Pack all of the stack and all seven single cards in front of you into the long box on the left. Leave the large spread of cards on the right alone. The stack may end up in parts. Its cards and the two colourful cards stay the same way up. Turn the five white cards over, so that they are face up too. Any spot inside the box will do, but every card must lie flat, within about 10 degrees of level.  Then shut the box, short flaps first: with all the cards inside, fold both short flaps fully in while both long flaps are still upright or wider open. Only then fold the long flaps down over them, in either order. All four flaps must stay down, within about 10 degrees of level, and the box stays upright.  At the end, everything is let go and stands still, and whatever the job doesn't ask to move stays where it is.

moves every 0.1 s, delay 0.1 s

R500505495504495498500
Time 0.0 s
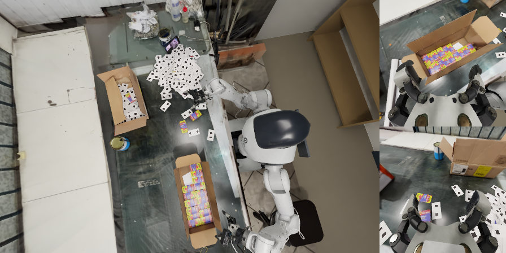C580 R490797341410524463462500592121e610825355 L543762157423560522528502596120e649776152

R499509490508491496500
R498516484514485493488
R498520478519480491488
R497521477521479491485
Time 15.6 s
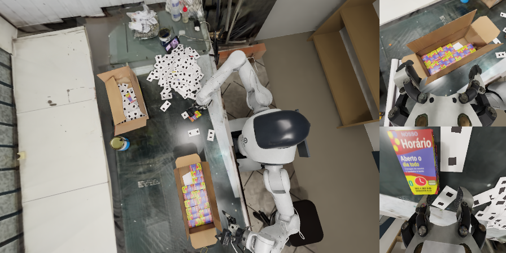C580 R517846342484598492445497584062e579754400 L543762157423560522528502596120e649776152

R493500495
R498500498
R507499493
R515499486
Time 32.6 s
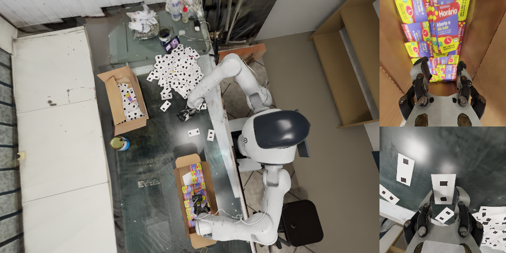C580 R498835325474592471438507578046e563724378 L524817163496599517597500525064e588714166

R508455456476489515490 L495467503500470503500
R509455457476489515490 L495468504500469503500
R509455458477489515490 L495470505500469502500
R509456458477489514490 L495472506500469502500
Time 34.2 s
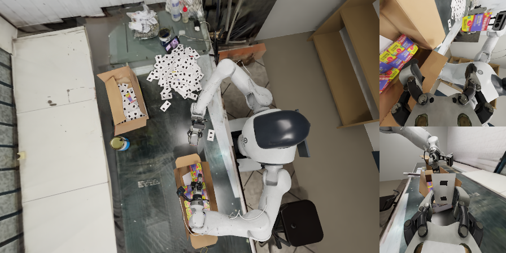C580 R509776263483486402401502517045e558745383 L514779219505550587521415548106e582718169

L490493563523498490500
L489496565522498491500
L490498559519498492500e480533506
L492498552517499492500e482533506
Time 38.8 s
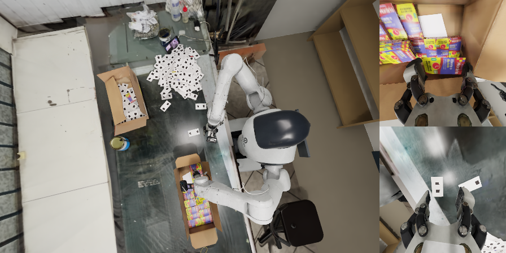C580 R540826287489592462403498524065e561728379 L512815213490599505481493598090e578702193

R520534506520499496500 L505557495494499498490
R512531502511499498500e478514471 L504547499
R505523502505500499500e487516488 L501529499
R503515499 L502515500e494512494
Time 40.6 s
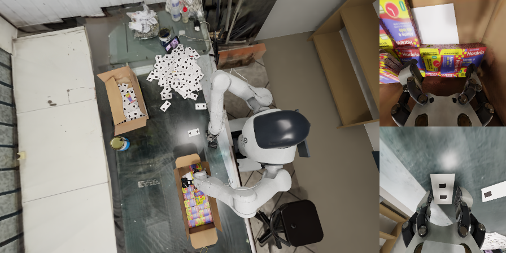C580 R546851289493599486403497523057e546734358 L514838211491600497480501598107e567714195

R500501500500500499473
R500501501500500499473
R500500500500500500483
R500500500500500500485
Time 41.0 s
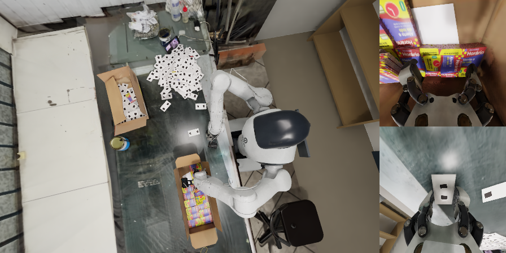C580 R546851289494599486403497523046e546734357 L514838211491600497480501598107e567714195

R500500500500500500485
R500500500500500500485
R500500501500500500514
R500501502501500500512
R500500502501501500482
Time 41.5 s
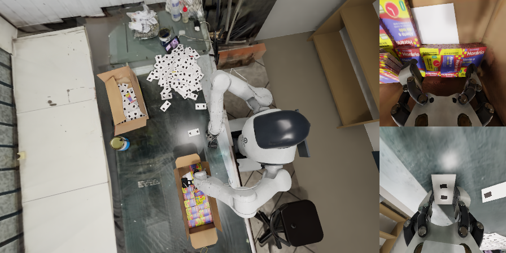C580 R546851289494599486403497523052e546734357 L514838212492600497480501598107e567714195

R500499501500501500474
R500500501500500500484
R500500501500500500485
R500500501500500500485
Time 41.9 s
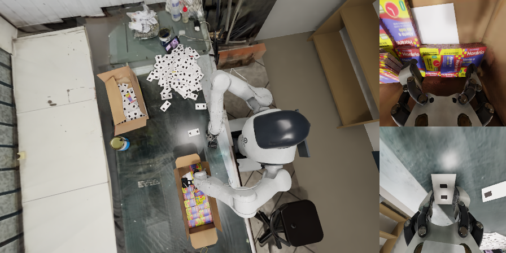C580 R546851289494599486403497523046e547734359 L514838212492600497480501598107e568714195

R500500501500500500485
R500486500497500501490 L500487500
R499472499494499501490 L500474500
R487458492482499503490 L497454501
R476451488473500505490 L497442502
R471449489470501506490e541517566 L494441508513502502500
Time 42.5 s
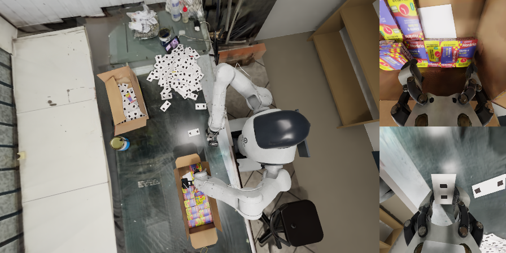C580 R543838286492594468402499521046e554732370 L515825212493600497480502598107e573708193

R470450488470501506490e540527556 L494447514525504503500e532492455
R470450487469501505490 L494451514529504503500e528504449
R469450488469501505490 L493452520531504502500
R468451489470501506490 L492458524531504502500
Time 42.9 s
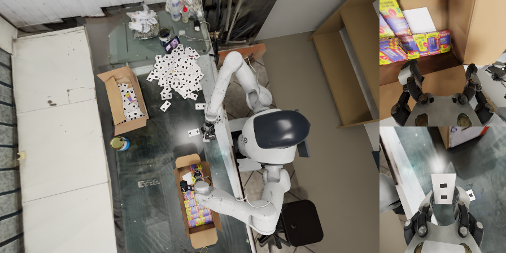C580 R532817280486570430402501520046e568740391 L514803218493595531486468594107e584704180

R468451490470500506490 L491464527531504503500
R469452490470500505490e504521506 L492473532531505502500
R469453491471501504490e496520501 L491479536530505501500
R470454490470500504490 L492482538530505501500
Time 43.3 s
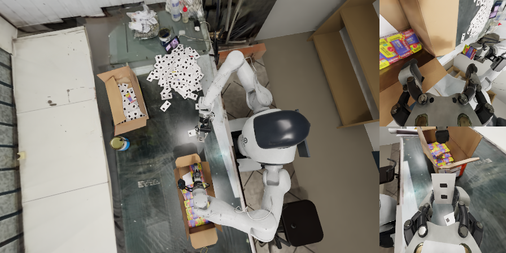C580 R520795274483531407402502519046e572748395 L511787230494571570494429570107e585713169

R470454489470500505490 L492483539531504501500e482539490
R478470482477500504490 L492484539531504500500e479542494
R485484475484499503490 L493485539531505500500
R493495478490499501490 L493487535527505501500
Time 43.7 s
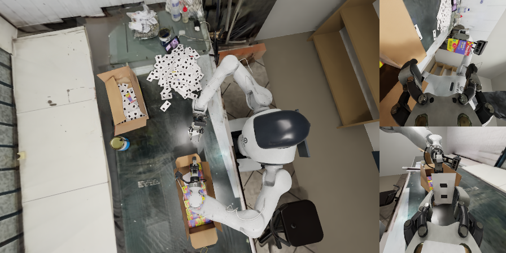C580 R510777268482492402402502518046e565752391 L508778245500532595499405532107e578727167

R497500484495499501490e488511489 L494490531523504501500
R499501492e495508496 L495493521516502500500
R499499498 L497497513510501500500
L497498505505500500500
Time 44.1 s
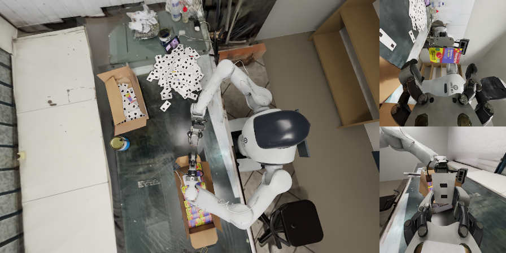C580 R509776262484485402401502516046e560755386 L507774255505504600501400504107e570739170

hold
hold
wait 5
L501500506
L502500513500500501500
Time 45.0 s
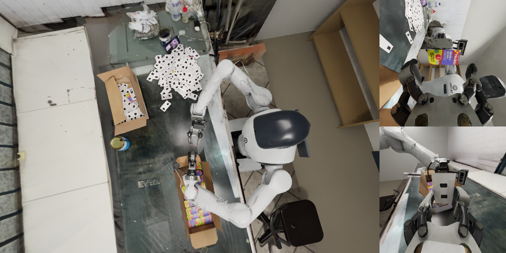C580 R508776262484485402401502516046e560755386 L506774256505501600500400501107e569741171

L505499519499500502500
L505499521
L505499517
L504500513
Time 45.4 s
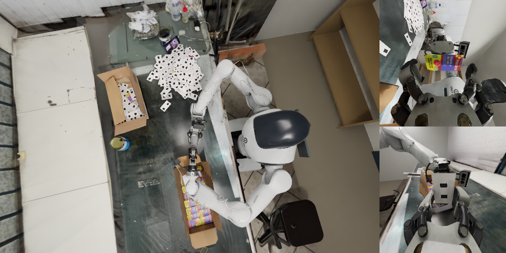C580 R508776262484485402401502516046e560755386 L507774264504502600502400502107e569739173

L502500506499500501463
L501500503499500501463e498492505
L500500501500500501475e499493504
L501500500500500501480
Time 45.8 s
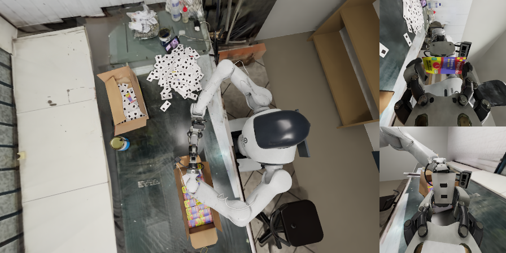C580 R508776262483485402401502516046e560755386 L508774266504502600502400502090e568738174

R500500499500500500521 L501500500500500501480
R500500500500500499521 L501499500500500500480
R502501514500500500516 L501503490494499500490
R505502527 L502508479487498499490
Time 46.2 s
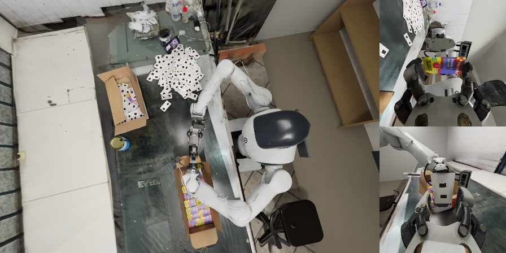C580 R509776263484485402401502516064e561755387 L508774266504504600503400504090e569736174

R502513528507507493500 L502513463478495499490
R501523522515513485500 L503516454471494499490
R504527517518514483500 L503515449469494499490
R504528514518515483500 L504515449470494500490
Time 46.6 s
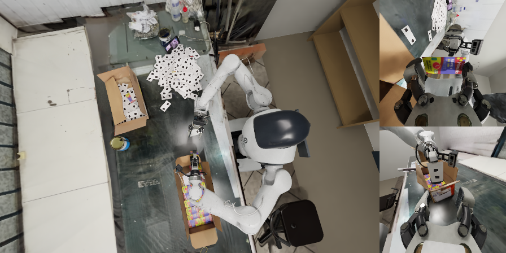C580 R508785273471504405405512530066e570754395 L510781251499538593499407538090e576724170

R504529512519515482500 L503515449470494500490
R505529511519514482500e507501504 L504515449470494499490
R505528510518514483500e499500499 L504519453469494499490
R505529510518514482500 L504524456469494499490e509479513
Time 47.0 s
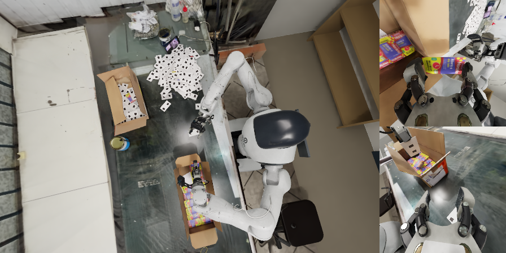C580 R508799280455540420421524556066e575753398 L511789231493575566493433574090e585711172

R505530509519513482500 L505532463469495499490e501484517
R504528508519513483500 L505538469470495498490
R504529508519514483500 L506544475470495498490
R502529509519514483500 L506547477469495498490
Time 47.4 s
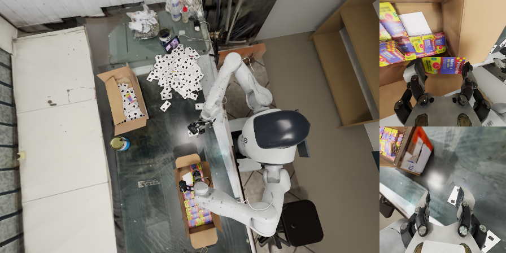C580 R510814285456572447444524579066e568749392 L512804217490596526484473595090e584704181

R502530510519514482500e467494468 L507556484478497497490
R501530510519514482500e468496464 L506562490488498498490
R502531509519514482500 L506557493494498498490e474531499
R501531510520514482500 L504547498e480530494
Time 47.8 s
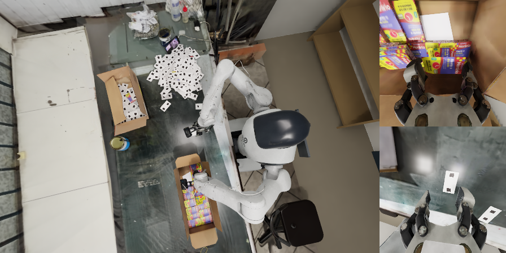C580 R511828291471593479468511594066e555746379 L513827212490600498479500598090e573708191

R501531507514510488500 L501529501
R500531504508506493500 L502515500
R501524503504503496500 L499505499
R501516501e496499492 L499502499
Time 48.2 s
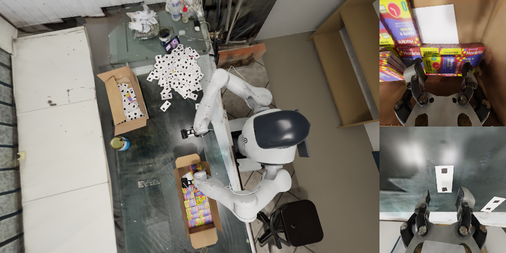C580 R512839294485599499481498598066e547746367 L514837212492600497479501598090e568716189

R500507500e498495495
R499501502
R498499501
hold
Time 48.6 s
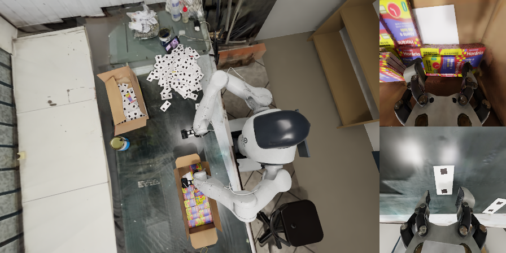C580 R512842294485599500481497598066e546746365 L513837211492600497479501598090e568716189

hold
R495509500500499500500 L500500500500500500519
R492519499500498500500 L500499500500500500519
R496520501 L500499500500500500515
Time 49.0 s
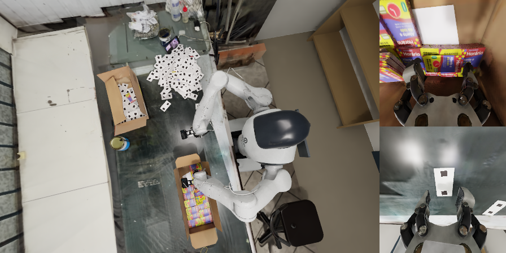C580 R511844294485599499480498598066e546747364 L513837211492600497479501598099e568716190

R500515501
R500510500e498498494
R500509500e498495493
R499504501
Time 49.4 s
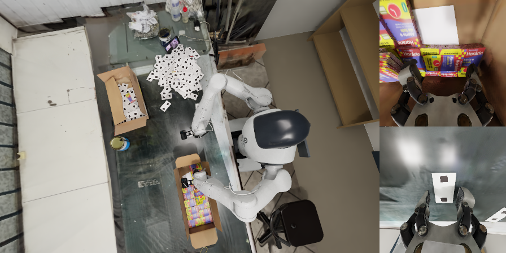C580 R510850294486599499480498598066e544749362 L513837211491600497479501598107e568716190

hold
R500499500500499501464
R500499500500500501464
R501500500500500500477
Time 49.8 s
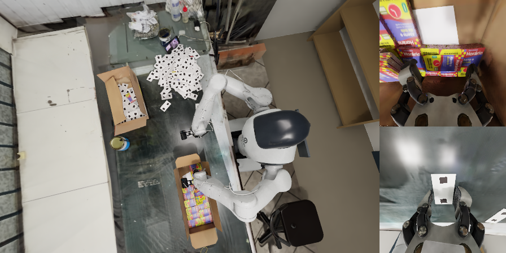C580 R510851294485599500479497598050e544748361 L513837211491600497479501598107e568716190

R500500500500500500485e500496498
R500500500500500500485e500496498
R500500501500500500485
hold
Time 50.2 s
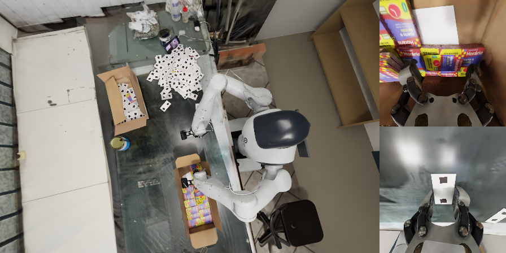C580 R510851294485599499479497598046e544747361 L513837211491600497479501598107e569716190

hold
R500487499498498502490 L500487500
R500474499495496504490 L500475500
R497464494489492510490 L498455501
R497460489484488515490 L498442502500500501500
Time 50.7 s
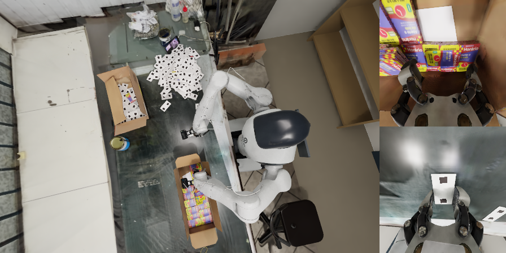C580 R510844293480598493475502597046e547744366 L514830212493600497479501598107e572712188

R499460488482487517490 L495441508513503502500
R500460488481487517490 L495447513526505503500e533496457
R501461488481486516490 L494452514530504503500e529508452
R500462488482487516490 L493453519531504502500
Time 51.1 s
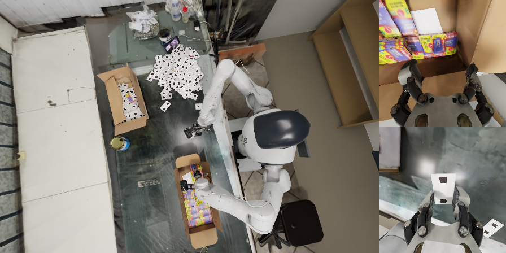C580 R509827287462584462453517587046e558743382 L514807216492597522485477596107e583706180

R499463489482488516490 L492459525530504502500
R500463489482487516490 L491466527530504502500
R500464490482487515490 L493474532530504501500
R499464489482487515490e520518516 L492479535530504501500
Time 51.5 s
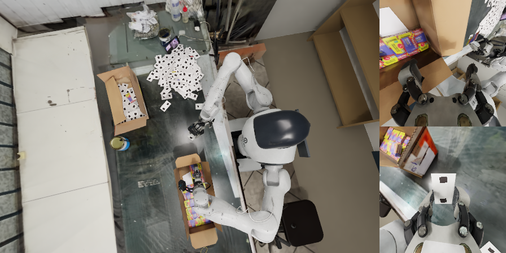C580 R509811281455560434431524568046e569747393 L512790226493578563492437577107e587713168

R499464490482488516490e515518512 L492483538530505501500
R498464490481488516490 L492484538530505501500
R498465490482487515490 L493485539530505500500
R497466491483488515490 L493485539529505500500
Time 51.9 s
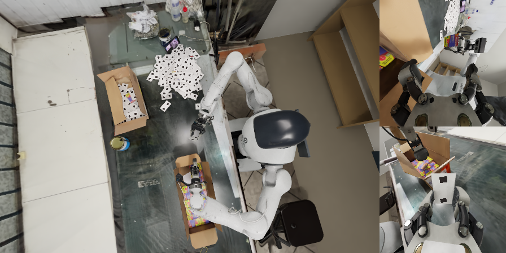C580 R509794275461527412413521545046e573752397 L509780241498542591498409542107e580726165

R497465489482488516490 L493488535526504500500e478539507
R498466487482487516490 L494489531524504500500e479537510
R496478482486489512490 L496493522517503500500
R495488476489492509490e473513479 L497498514509501500500
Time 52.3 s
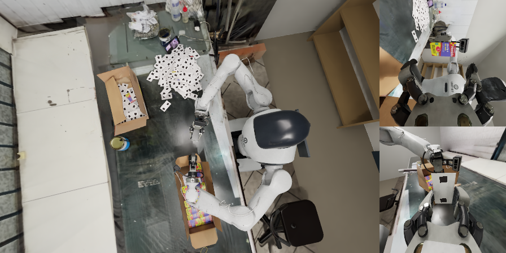C580 R509778270475495403403508524046e568754393 L507774254505507600501400507107e572739168

R497496479494495505490e480513483 L497498505504500500500
R498500486496497502490
R498500493
R499501497
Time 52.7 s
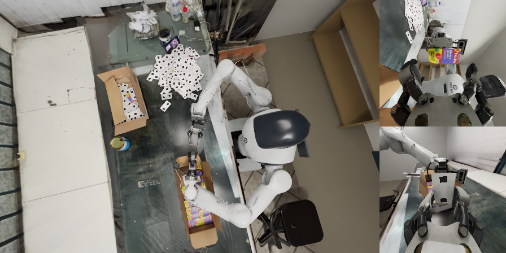C580 R508776263483485403401502517046e561758387 L506774256505501600501400501107e570742170

hold
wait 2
L501500507
L502500513500500501500
L504500519
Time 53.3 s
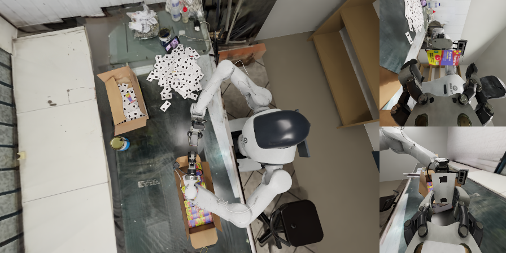C580 R508776262483485403401502517046e561758387 L506774258505501600501400501107e570742170

L504499521499500502500
L504500517
L503499513
L502500507500500500462e497490507
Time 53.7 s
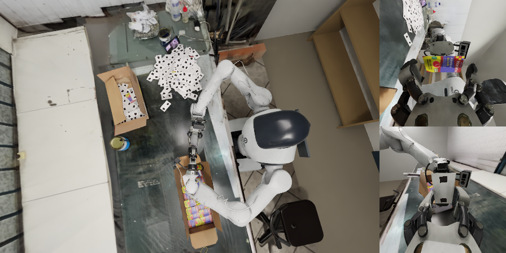C580 R508776262483485403401502517046e560758387 L507774265505502600503400502107e568741172

L502500503500500501462e498490506
L501502500499500501475
L501501500499500500480
R500500501501500500521 L501500500500500500480
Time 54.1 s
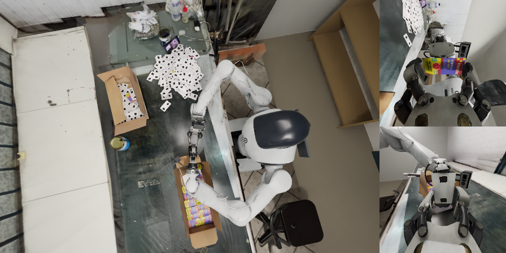C580 R508776262483485403401502517046e561758387 L507774266504502600503400501091e568738174

R500500501501500500521 L501500500500500500480
R502500514500500500516 L502504490493499500490
R504501527 L502509479487498500490
R505512538506507493500 L501511463478495499490
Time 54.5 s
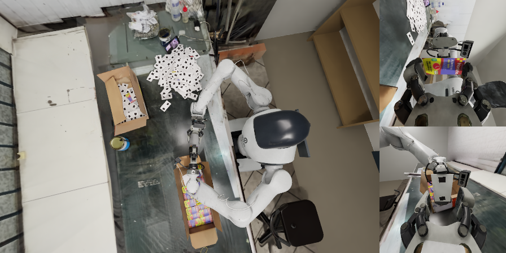C580 R509776266484485402401502516065e564758389 L508776264504508600503400508091e570735173

R507521543512513487500 L503516454471494498490
R511524544514515484500 L503514449470494500490
R511525542515515482500 L504515449470494500490
R512526540515515482500 L504515449470493499490
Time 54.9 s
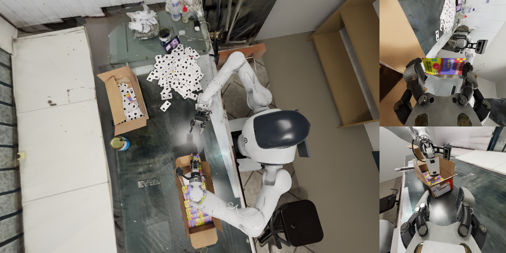C580 R511787283465508407408517536066e581758401 L510783246497548588498412548091e579721169

R511525540515516483500 L504514449469494499490
R511526540515516482500 L504518453469494499490
R511524539515516482500 L503522457469494499490e510478512
R511524539516516483500 L505531463469495499490e501483517
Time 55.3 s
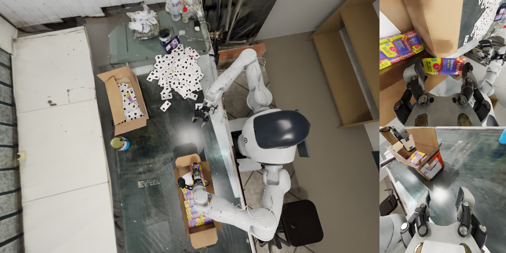C580 R515800300451541423427529562066e599761406 L511792227492582557491443581091e586709173

R511524539515515483500 L504535470470495499490
R510525538515515483500 L506542474470495498490
R510526539516516483500e502495500 L506545476469494498490
R511526538516515482500e495493500 L506554483478496498490
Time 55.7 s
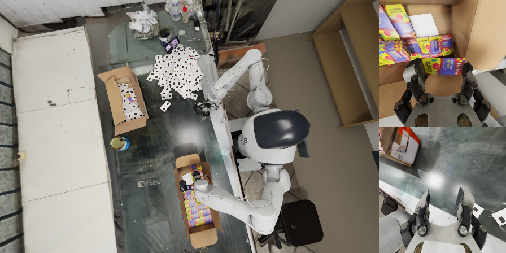C580 R518813318450570449453528584066e606762407 L512808215490598514482484597090e582705183

R513529538515514481500 L505561491488499498490
R511528538515515482500 L506557494495499498490
R509528540516516482500 L504547498e480530495
R510528539516515482500 L501528499e489521493
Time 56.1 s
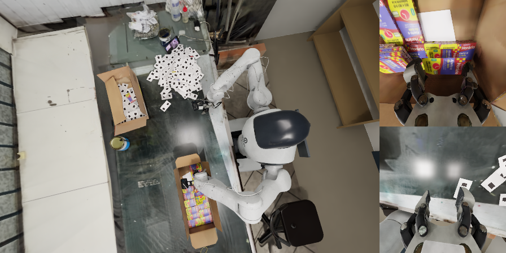C580 R523825336464591478481516597066e602760407 L513831212491600498480501598090e572711190

R510528539516515481500 L501515501
R508529527511511486500 L499505500
R504529515506506493500
R503523507503502496500
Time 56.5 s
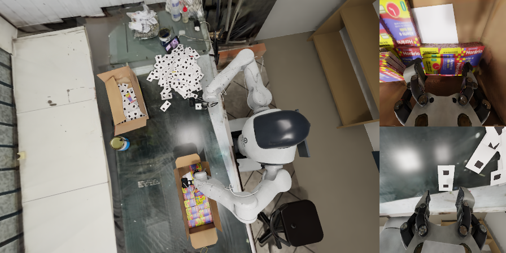C580 R527837349483599501501499600066e593760405 L514837212491600498480500598090e569716188

R502515502
R500507500
R501502500
hold
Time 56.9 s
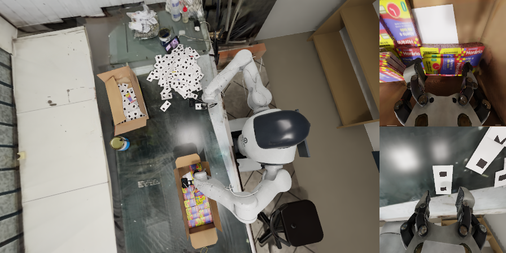C580 R527842351485599503502497600066e591760404 L514837212491600498480500598090e569716188

hold
R496510499 L499499500500500500518
R492521498500498500500 L499499500500500500518
R496521499 L500499500500500500514
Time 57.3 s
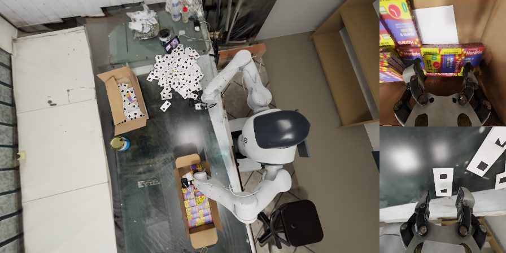C580 R526845350485599503502498600066e590760404 L513837211491600498479500598099e569716188

R501515501
R502510501
R501509500
R501505500
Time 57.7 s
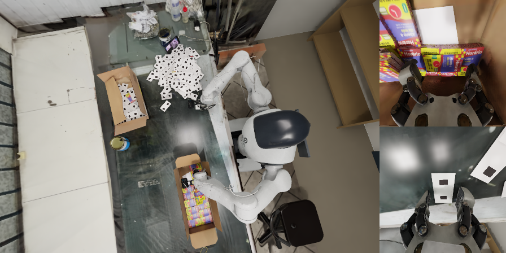C580 R525850350485599503501497600066e588761403 L513836211491600498479500598107e569716188

R501502500
R501500500500500500464
R500500500500500500464
R500500500500500500477
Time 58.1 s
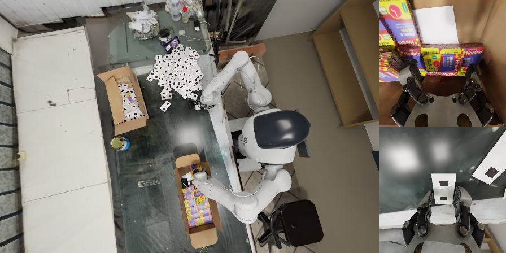C580 R525851350485599502501498600050e587761403 L513836211491600498479500598107e569716188

R501500501500501500485
R501500501500501500485
R500500501500500500485
hold
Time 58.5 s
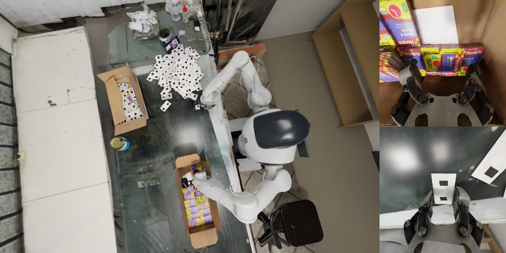C580 R525851350485599503501498600046e588761403 L513836211491600498479500598107e569716188

hold
hold
R500487499498498503490 L500487500
R500473498496496505490 L500475500
R493462480490490512490 L497456502
